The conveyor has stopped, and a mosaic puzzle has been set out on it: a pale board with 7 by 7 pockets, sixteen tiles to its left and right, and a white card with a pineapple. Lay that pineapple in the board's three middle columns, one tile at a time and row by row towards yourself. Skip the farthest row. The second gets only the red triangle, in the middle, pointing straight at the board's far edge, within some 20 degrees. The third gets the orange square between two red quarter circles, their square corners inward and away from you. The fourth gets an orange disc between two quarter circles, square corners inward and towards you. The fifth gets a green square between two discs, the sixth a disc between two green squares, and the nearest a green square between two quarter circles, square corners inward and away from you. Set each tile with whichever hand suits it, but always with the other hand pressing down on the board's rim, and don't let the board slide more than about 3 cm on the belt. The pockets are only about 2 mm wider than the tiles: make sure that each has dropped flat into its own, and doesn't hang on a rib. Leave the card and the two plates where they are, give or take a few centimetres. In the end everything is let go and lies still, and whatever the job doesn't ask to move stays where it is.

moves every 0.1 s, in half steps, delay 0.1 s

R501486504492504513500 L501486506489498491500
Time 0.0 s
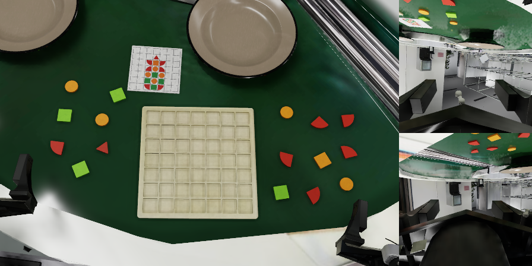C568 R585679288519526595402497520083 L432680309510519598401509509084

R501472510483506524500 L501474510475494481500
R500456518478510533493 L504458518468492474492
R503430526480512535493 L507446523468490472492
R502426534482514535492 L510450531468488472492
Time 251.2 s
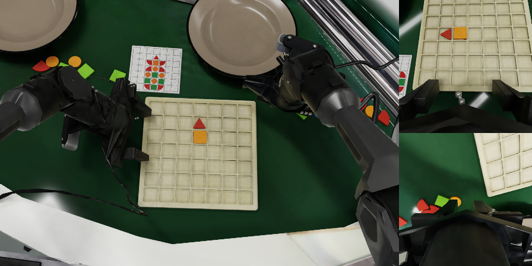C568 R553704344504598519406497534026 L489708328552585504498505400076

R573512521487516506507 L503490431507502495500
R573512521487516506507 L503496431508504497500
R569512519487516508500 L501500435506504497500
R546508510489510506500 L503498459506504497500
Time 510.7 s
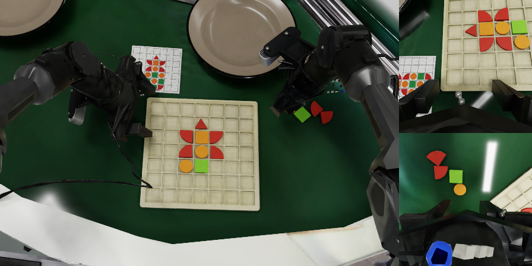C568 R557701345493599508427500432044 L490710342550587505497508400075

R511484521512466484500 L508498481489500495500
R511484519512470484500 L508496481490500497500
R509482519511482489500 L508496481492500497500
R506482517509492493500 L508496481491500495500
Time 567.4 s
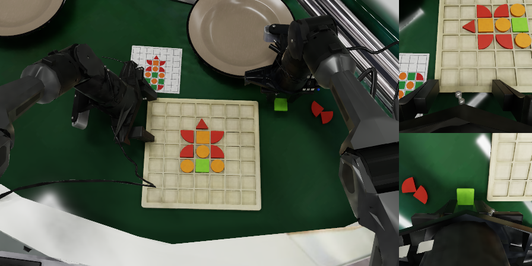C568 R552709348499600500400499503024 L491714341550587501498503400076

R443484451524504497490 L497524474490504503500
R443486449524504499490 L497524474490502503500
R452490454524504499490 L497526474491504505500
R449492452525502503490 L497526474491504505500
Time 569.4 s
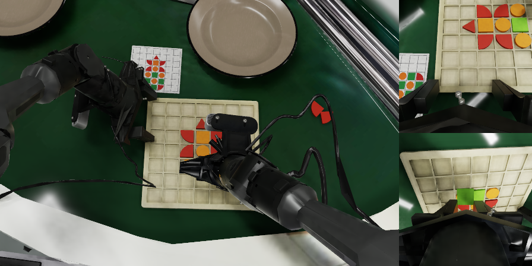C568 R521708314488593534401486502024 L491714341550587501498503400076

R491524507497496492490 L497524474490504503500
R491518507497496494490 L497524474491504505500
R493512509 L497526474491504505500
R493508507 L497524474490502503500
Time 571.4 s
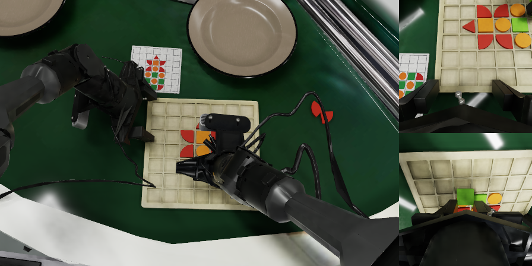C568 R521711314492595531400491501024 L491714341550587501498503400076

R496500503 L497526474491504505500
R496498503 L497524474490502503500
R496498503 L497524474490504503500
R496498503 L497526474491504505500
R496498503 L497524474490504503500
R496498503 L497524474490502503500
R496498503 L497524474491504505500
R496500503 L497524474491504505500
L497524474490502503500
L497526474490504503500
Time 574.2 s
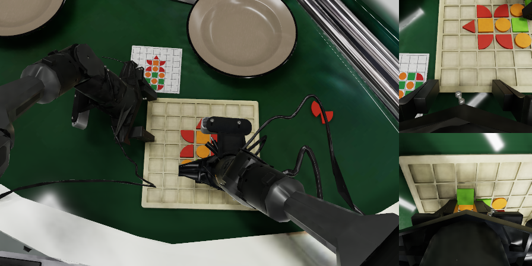C568 R522713314492595530400491500024 L491714341550587501498503400076

R512522454489496489490 L497524474490504503500
R515520460491498491490 L497526474491504505500
R518518467491500491490 L497524474491504505500
R522520471491502491490 L497524474490502503500
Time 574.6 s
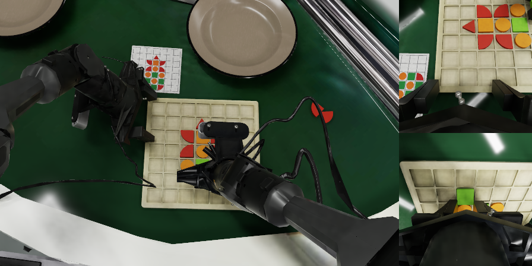C568 R521714312492595530400492498024 L491714341550587501498503400076

R522522471491502491490 L497524474490504503500
R529522478491506491490 L497526474491504505500
R534520483491510493490 L497526474491502505500
R536520485489510493490 L497524474490502503500
R528518484491508493490 L497524474490504503500
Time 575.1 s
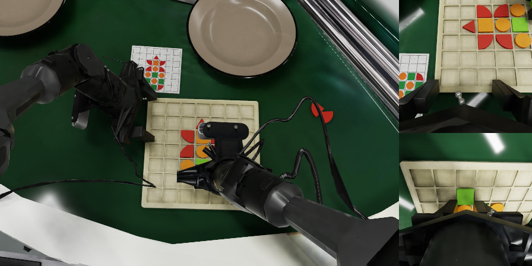C568 R521714312492595530400492498024 L491714341550587501498503400076

R522514485493506493490 L497526474491504505500
R517512488493504495490 L495526474491502505500
R513510488493504495490 L497524474490502503500
R509508491496504497490 L497524474490504503500
R511508490496504497490 L497524474491504505500
R511508490496504497490 L497524474491504505500
R511508490496504497490 L497524474490502503500
R511508490496504497490 L497524474490504503500
R511508490496504497490 L497526474491504505500
R511508490496504497490 L497526474491502505500
R509508491496504497490 L497524474490502503500
R509508491496502497490 L497524474490504503500
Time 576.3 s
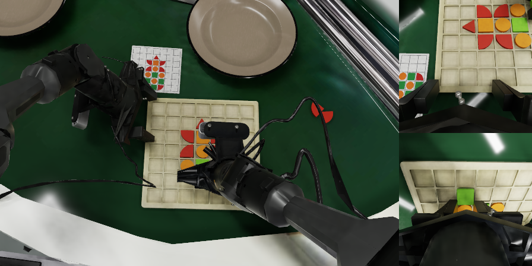C568 R521714312492595530400492498024 L491714341550587501498503400076

R509506491496502497490 L495524474491504505500
R509506493 L495526474491502505500
R509506493496502497490 L497524474490502503500
R507506493 L497524474490504503500
R507506493 L495526474491504505500
R507506493 L497526474491504505500
R507506493 L497524474490502503500
R507506493 L497524474490504503500
R507506493 L495526474491504505500
R505506493 L497526474491502505500
R505506493 L497524474490502503500
R505504495 L495524474490504503500
R505504495 L495526474491504505500
R505504495 L495526474491502505500
R505506495 L495524474490502503500
R505506495 L495524474490504503500
R505504495 L495526476491504505500
R505504495 L495524476491502505500
R503504496 L495524476490502503500
R505504495 L495524474490504503500
R503504496498500498514 L495524474491504505500
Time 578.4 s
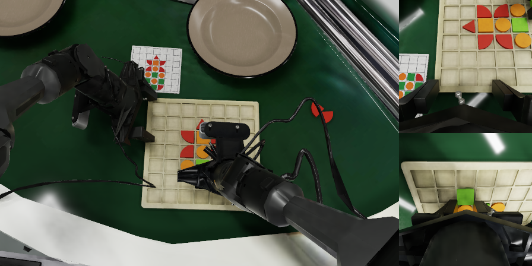C568 R521714311493595529400492499024 L491714341550587501497503400076

R504504497500500498509 L495526476491502505500
R500490498502500502500 L495526476490502503500
R491470507509498509500 L495524476491502505500
R487460508511496511500 L495524476491502505500
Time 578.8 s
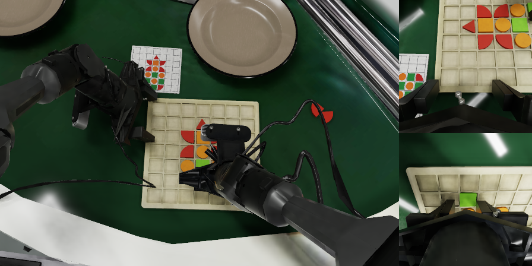C568 R523714310495596527400494501033 L491714341550587501498503400076

R479454507514496512500 L495524476490502503500
R477466507511494511500 L495524476491502505500
R479476509509496507500 L495524476491504505500
R483490510507496505478 L495524476490502503500
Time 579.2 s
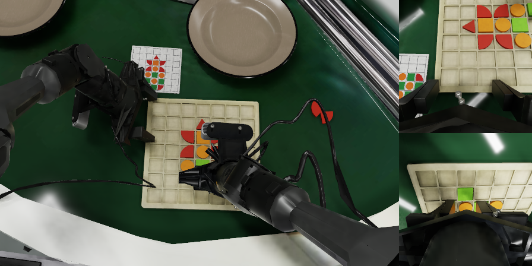C568 R522711310492595530400492499033 L491714341550587501498503400076

R485496510504498503478 L495524476490502503500
R485508512502498502479 L495526474491504505500
R488518514500498500488 L495526474491502505500
R491518511500498500500 L495524476490502503500
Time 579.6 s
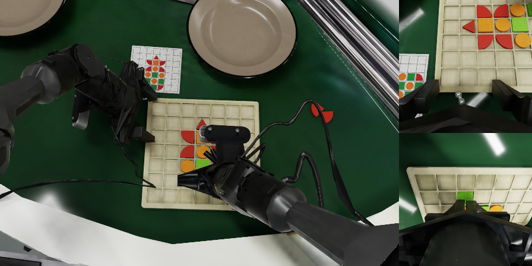C568 R522713309494596528400494499001 L491714341550587501498503400076

R495516509500500500500 L495524476491504505500
R505514507500502500500 L495524476491504505500
R515514506500504500500 L495524476490502503500
R517512508 L495526474491502505500
R519512508 L495526476491504505500
R519514506 L495524476490502503500
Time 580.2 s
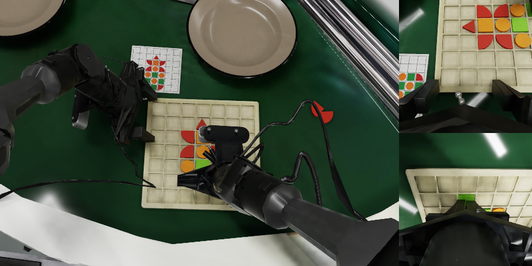C568 R522714309495596527400494500000 L491714341550587501498503400076

R519516504498504498500 L495524476491502505500
R507516491498498498500 L495526474491504505500
R495516478497492496500 L495524474490502503500
R497514476497490496500 L495524476491502505500
R499512474500492498500 L495526476491504505500
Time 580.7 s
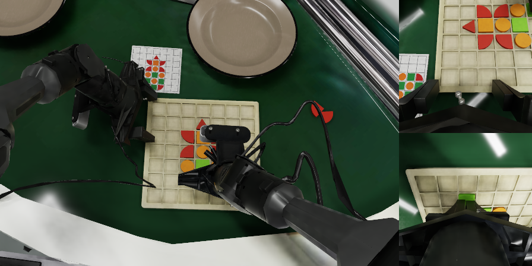C568 R522714309494596527400494500000 L491714341550587501498503400076

R501516476498494498500 L495524476490502503500
R503518479 L495524474491502505500
R502514484 L495526474491504505500
R500512486 L495524476491502505500
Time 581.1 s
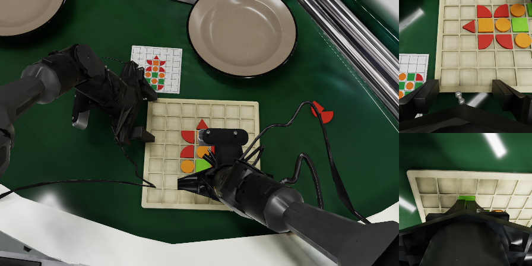C568 R522714308494596528400495497000 L491714341550587501498503400076

R501494490500500502500 L495524476491502505500
R501478496505500507500 L495524476490502503500
R501466496507500509500 L495524476490502503500
R496452501512500513500 L495526474491504505500
R489450508514498514500 L495526474491502505500
R489454510514498512500 L495524476491502505500
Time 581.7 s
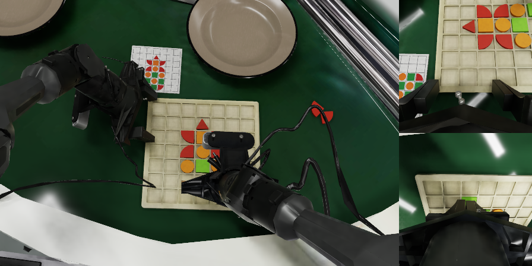C568 R523711306492596528400493497000 L491714341550587501498503400076

R489468510511498511500 L495524476491504505500
R491478509509498507500 L495524476490502503500
R489484510507498507500 L495524476490502503500
R489486510507498507500 L495526474491504505500
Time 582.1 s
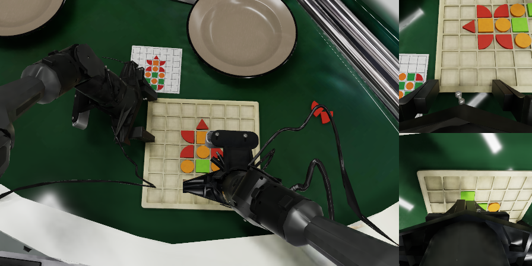C568 R523707306490595531400491497000 L491714341550587501498503400076

R489486510507498507500 L495524476491502505500
R489486510507498507500 L495524476491502505500
R487486512507498507500 L495524476491502505500
R487486512507498507500 L495524476490502503500
R487486512507498507500 L495524476490502503500
R487486512507498507500 L495526474491504505500
R487486512507498507500 L495524476491502505500
R487486512507498507500 L495524476491502505500
R491490509507498505500 L495524476491502505500
R495494507 L495524476490502503500
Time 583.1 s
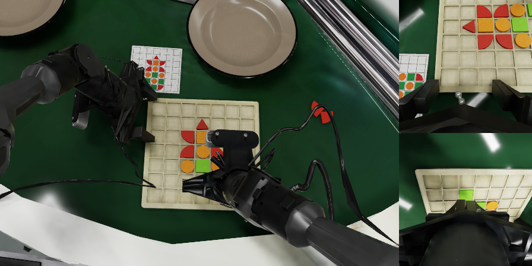C568 R522706306488594532401489497000 L491714341550587501497503400076

R497496504 L495524476490502503500
L495524474491504505500
L495524476491502505500
R506498511495516505514 L498512488496502503500
R511494523489532511508 L500500500500500500500
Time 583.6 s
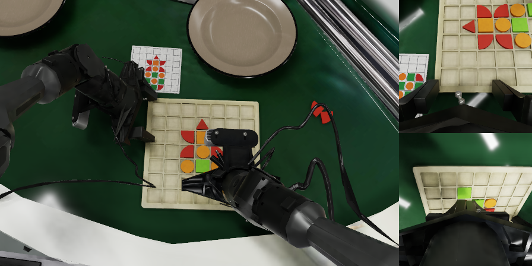C568 R522706307487594533401488496002 L491714341550587501498503400076

R516492530486542514509 L500486498504500499500
R518494532482548517500 L500472498506500497500
R520498532480548517509 L499464496508500497500
R520498530480548517507 L499454496509500495500
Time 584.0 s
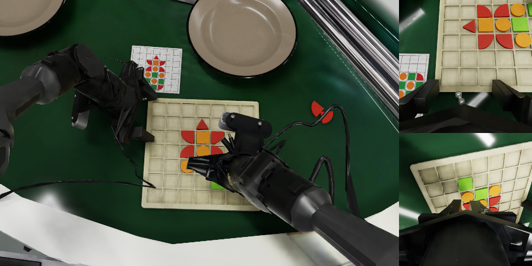C568 R524704312487594530404480518014 L491714341550587502498504400076

R518498530480546517510 L485458510516514500500
R518498530480546519507 L471466522521526505500
R518498530478546519510 L460472532526536511493
R516500530479546521507 L456470534526538513494
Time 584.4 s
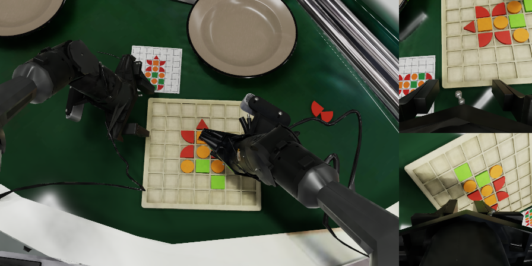C568 R527703317485596525414475544026 L488710343549587506489513401074

R516500530477546521510 L456472534524540515494
R516500528477546523507 L456476532522540515500
R516498528477544523510 L456480532522540515494
R514498526477544523508 L454482532520542517500
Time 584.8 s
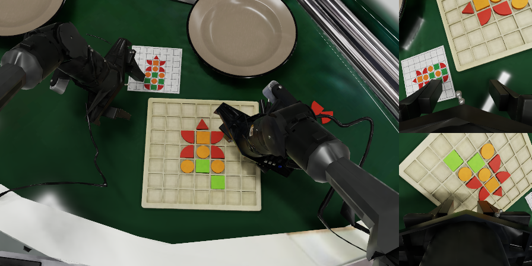C568 R531703323480596519431472567039 L481707349544590508467524409066

R512500527477542525511 L454482534521542519495
R512500527477542525507 L454482534521542519500
R512500527475542527510 L452482535519542522495
R512498527475542527507 L452482537519540522500
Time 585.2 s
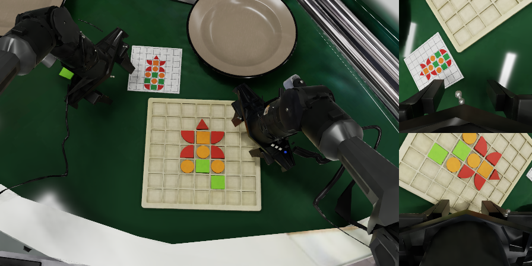C568 R534704328473595515451473583052 L474707355536593508444529423059

R511498525476542529510 L450482537517540522494
R509498525476540531507 L450484537517542524500
R507498525474540532510 L450484537515542524495
R507496523474538534507 L451484539515542524500
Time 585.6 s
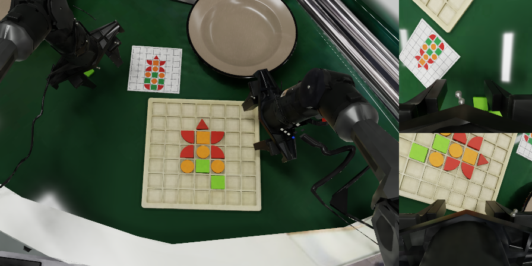C568 R538705334464592513475477594064 L467706361528596508424527440052

R505496522474538534510 L449482539514542526495
R505494522474536536508 L447482539514540526500
R496500513479524527500 L450482537512538527495
R488506502483514520500 L454482532511534523500
